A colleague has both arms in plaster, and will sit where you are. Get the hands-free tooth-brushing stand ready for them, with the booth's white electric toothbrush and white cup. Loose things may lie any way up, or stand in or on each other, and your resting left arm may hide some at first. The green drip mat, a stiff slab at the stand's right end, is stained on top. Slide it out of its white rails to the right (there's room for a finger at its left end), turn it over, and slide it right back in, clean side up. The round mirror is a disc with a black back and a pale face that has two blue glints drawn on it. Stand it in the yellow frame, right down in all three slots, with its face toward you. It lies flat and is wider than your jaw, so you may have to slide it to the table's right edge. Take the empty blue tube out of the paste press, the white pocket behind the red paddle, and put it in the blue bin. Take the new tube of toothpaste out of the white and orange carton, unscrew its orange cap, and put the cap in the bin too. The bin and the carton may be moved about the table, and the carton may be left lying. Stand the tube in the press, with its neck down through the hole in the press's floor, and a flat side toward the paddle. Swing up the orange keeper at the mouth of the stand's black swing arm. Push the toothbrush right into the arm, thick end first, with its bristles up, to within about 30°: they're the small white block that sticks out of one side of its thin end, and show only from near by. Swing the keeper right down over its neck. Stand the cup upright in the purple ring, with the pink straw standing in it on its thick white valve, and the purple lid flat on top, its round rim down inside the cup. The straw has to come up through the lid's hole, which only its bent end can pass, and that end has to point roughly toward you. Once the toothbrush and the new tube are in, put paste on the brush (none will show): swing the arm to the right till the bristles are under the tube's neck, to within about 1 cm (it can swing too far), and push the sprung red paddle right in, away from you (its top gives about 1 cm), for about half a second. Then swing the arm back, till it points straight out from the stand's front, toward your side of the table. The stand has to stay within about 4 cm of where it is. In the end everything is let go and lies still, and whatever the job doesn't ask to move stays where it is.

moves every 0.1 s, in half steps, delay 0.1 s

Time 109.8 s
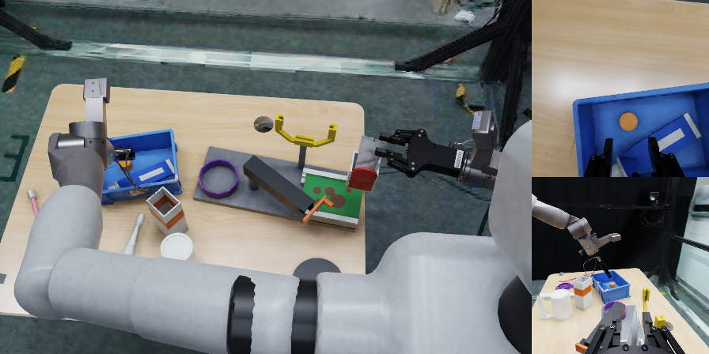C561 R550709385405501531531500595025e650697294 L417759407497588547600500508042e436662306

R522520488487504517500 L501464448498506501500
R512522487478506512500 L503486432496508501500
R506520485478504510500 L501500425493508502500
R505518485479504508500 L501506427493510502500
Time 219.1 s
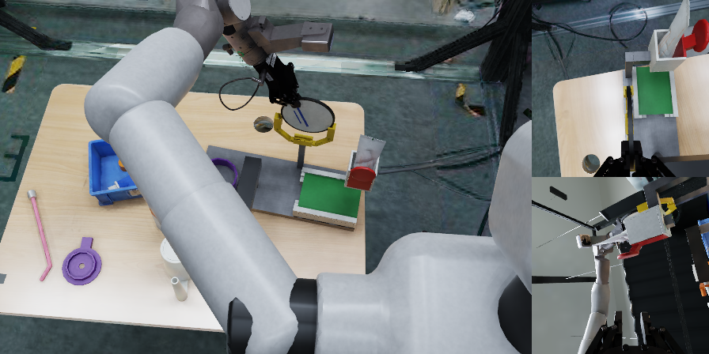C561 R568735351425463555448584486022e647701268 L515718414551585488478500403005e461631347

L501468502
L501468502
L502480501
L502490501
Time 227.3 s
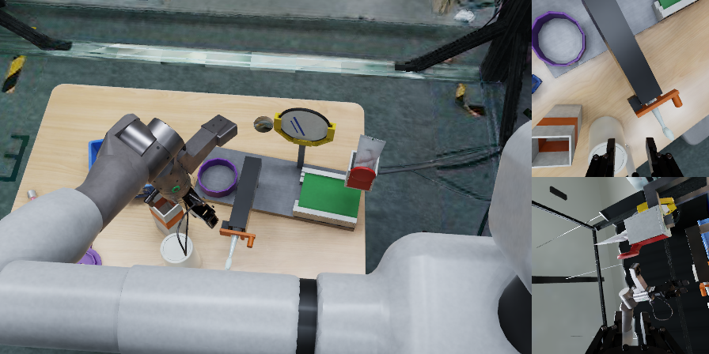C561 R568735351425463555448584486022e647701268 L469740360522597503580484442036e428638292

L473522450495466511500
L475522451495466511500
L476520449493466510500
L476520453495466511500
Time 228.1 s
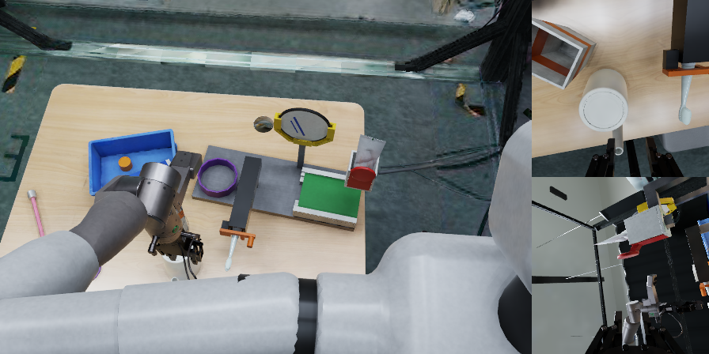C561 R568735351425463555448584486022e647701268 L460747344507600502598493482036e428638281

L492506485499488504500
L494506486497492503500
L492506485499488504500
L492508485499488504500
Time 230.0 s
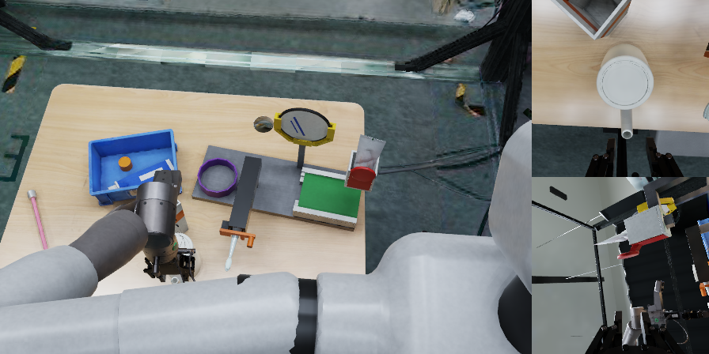C561 R568735351425463555448584486022e647701268 L456751336501600500600499502036e429637279

L499498504
L499498504
L496520507499502502500
L493538510
L494534500
L495530494
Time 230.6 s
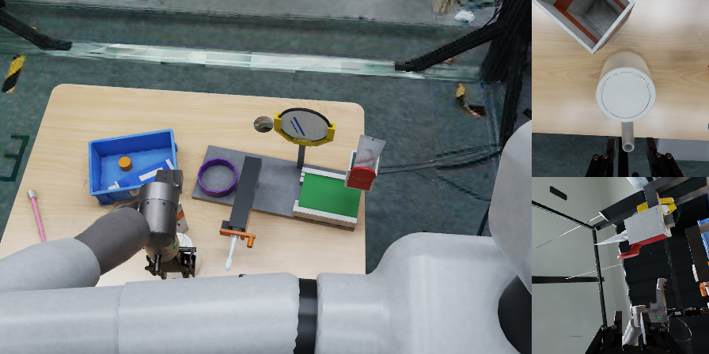C561 R568735351425463555448584486022e647701268 L456754338500600501600500502036e428637283

L497528495
L498528493
L498524493
L497520495
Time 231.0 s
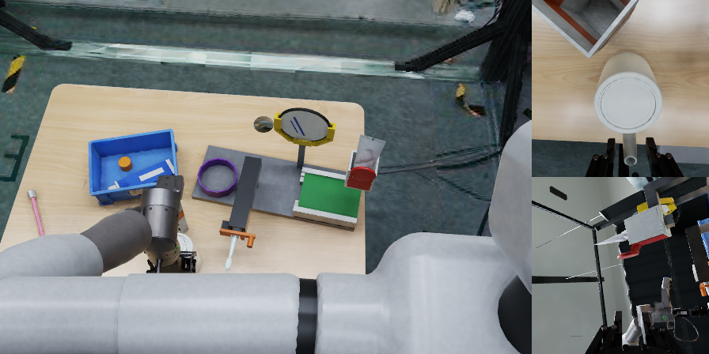C561 R568735351425463555448584486022e647701268 L455759338500600501600500502036e428637288

L497518495
L497512495
L500512494
L499516496
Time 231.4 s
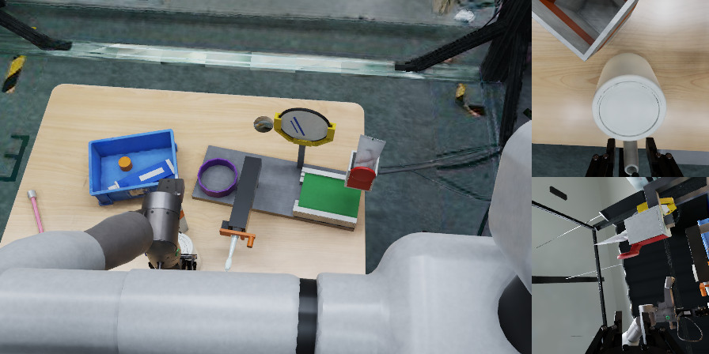C561 R568735351425463555448584486022e647701268 L455762338500600500600500502036e428638290

L499514496
L497508495500502500464
L497504495500502500464
L498502493498500499477
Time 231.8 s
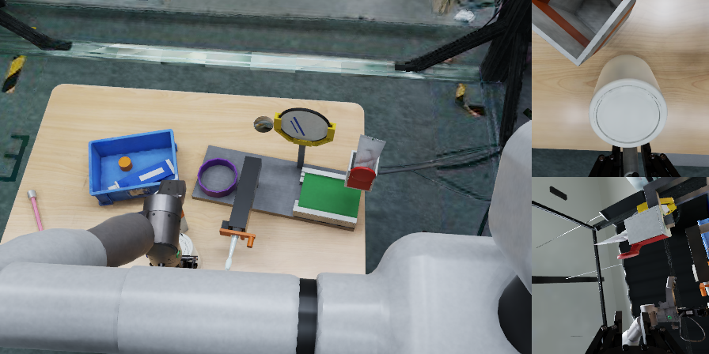C561 R568735351425463555448584486022e647701268 L455764338500600501600500501024e428638292

L498502493498498499485
L497502495500498500485
L499502496500500500485
L499502496
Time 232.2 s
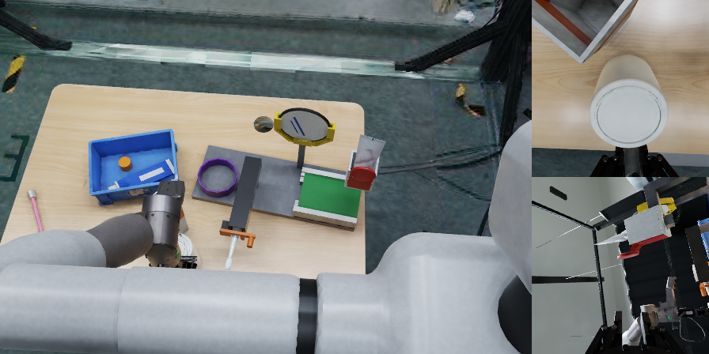C561 R568735351425463555448584486022e647701268 L455764338500600501600500501017e428638291

L499502496
L499502496
L499502496
L499502496
L499502496
L499502496
L499502496
L499502496
L499502496
L499502498
L499502498
L499502498
L499502498498500501514
L499502498498500501509
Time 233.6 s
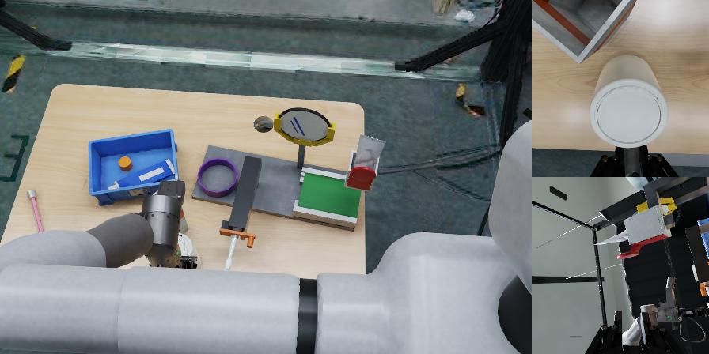C561 R568735351425463555448584486022e647701268 L455764338500600501600500501017e428638291

L499502498500500500506
hold
hold
hold
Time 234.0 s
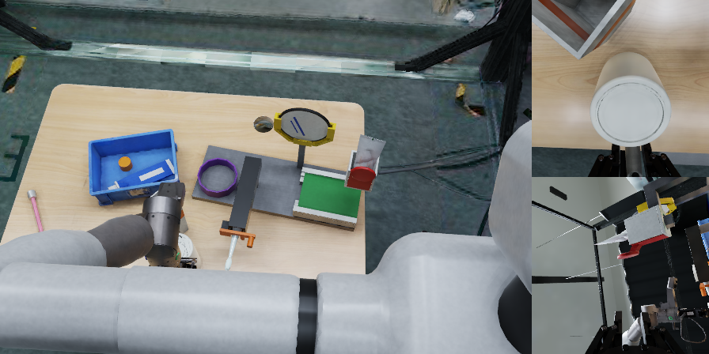C561 R568735351425463555448584486022e647701268 L455764337500600500600500501025e428638292

L501500496
L500502492
L501504490
L500502494500500500476
L501500498500500500476
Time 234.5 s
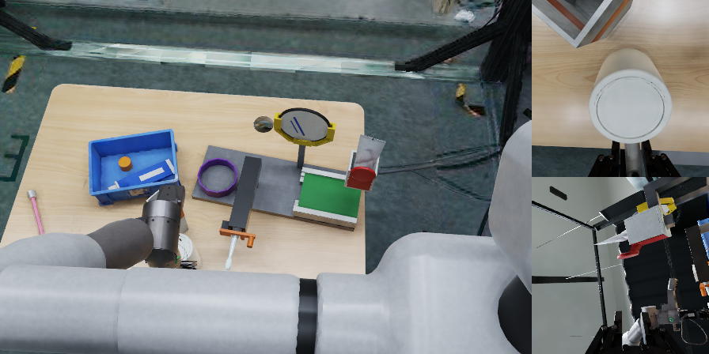C561 R568735351425463555448584486022e647701268 L455765336500600501600500501025e428638291

L500500500500500500484
L500500500500500500484
L500500500500500500484
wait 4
L502474499
L505448497
L512420510502506499490
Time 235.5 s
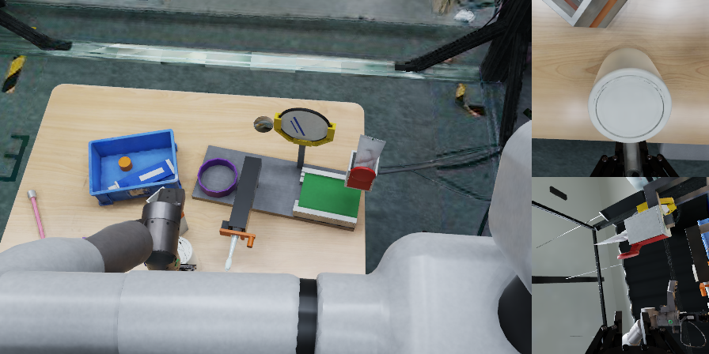C561 R568735351425463555448584486022e647701268 L455763334500600499600500500018e428638289

L514404517504514499490
L515396519506518500490
L515394519506518500490
L509434519506510500490e505482476
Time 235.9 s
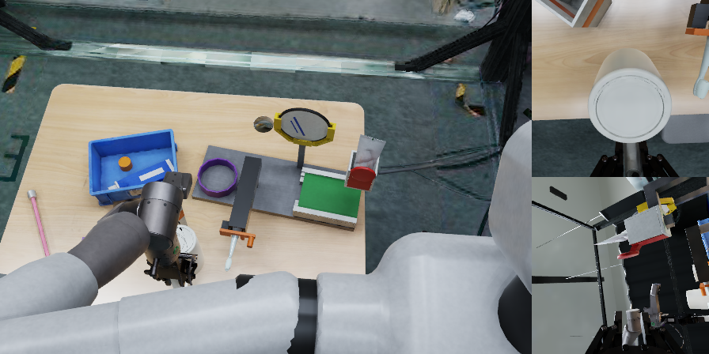C561 R568735351425463555448584486022e647701268 L458744332500600497599500490018e429636274

L503476520506502500490e500482500
L498496506
L500496506
L499494510
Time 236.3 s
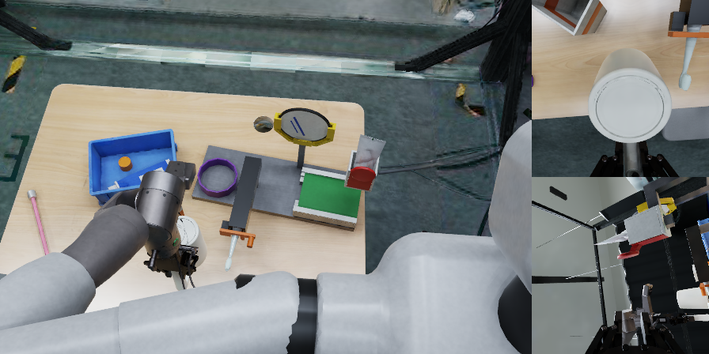C561 R568735351425463555448584486022e647701268 L459739334500600499599500488018e430634272

L499496510
L498498506
L499498504
L499498504
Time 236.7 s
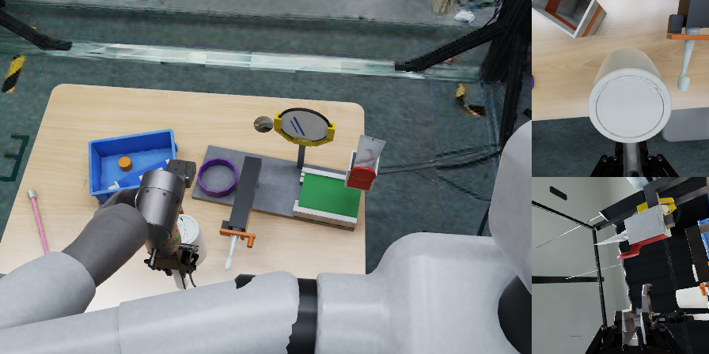C561 R568735351425463555448584486022e647701268 L459739334501600500599499487018e430634272

L499498504
L499498504
L499498504
L499498504
L499498504
L499498504
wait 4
L507478519501496496490
L516456538503492490490
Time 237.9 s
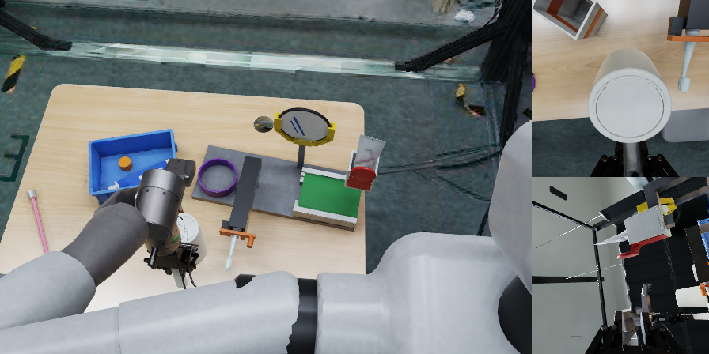C561 R568735351425463555448584486022e647701268 L459738335501600499599499488018e430634272

L518444553505490489490
L509462538504494493490
L514466538507492492490e499488512
L527458541506488485490e498486514
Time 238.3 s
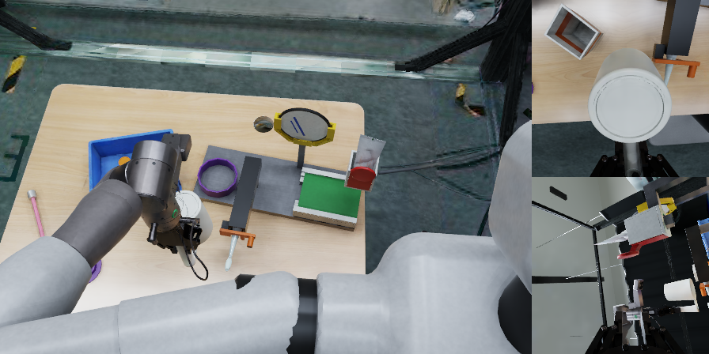C561 R568735351425463555448584486022e647701268 L463729343508600502600492494018e429635273

L528454548507488483490
L514472531505492491490
L521476533508490488490
L540470541511486478490
